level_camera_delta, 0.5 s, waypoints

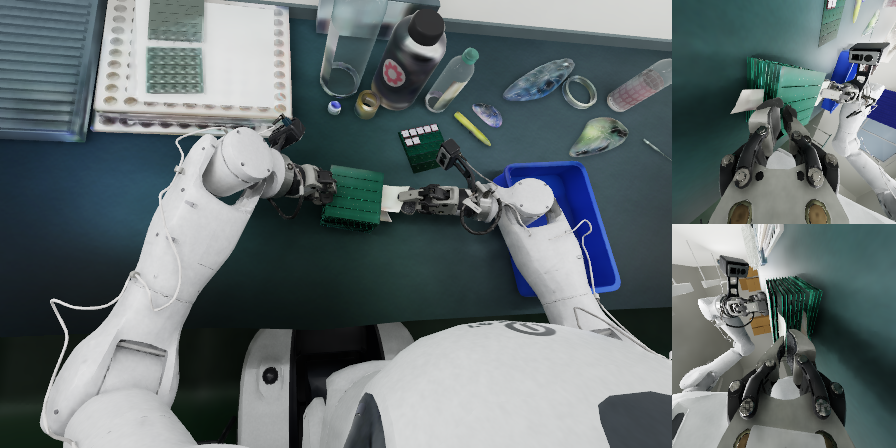R 254 659 243, -95 28 12, 27 96 -4, 1. L 102 647 250, 71 69 17, 68 -72 13, 0. Camera 732, 16 95 26, 99 -17 0

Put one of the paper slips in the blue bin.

R565485495501500500499 L496511496498500504500
